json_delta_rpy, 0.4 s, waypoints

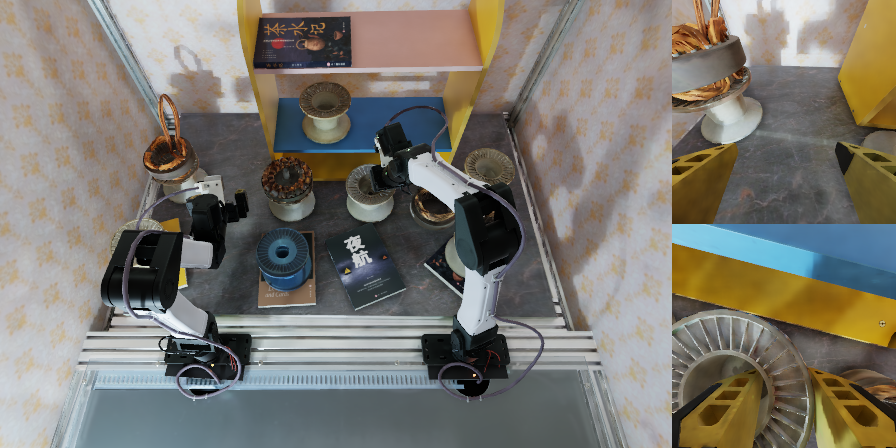R 432 -136 91, 43 10 -90, 24 -97 0, 40. L 388 316 88, 91 15 -38, 16 -99 -1, 93. Camera -177 -13 949, 48 1 -87, 0 -100 -1

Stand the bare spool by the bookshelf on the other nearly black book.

{"right": {"position": {"x": -4.6, "y": 2.6, "z": 29.2}, "rotation": {"roll": 0.8, "pitch": -2.4, "yaw": 0.0}, "grip": 0.00}, "left": {"position": {"x": 0.0, "y": 0.2, "z": 0.1}, "rotation": {"roll": 0.1, "pitch": -0.1, "yaw": 0.1}}}
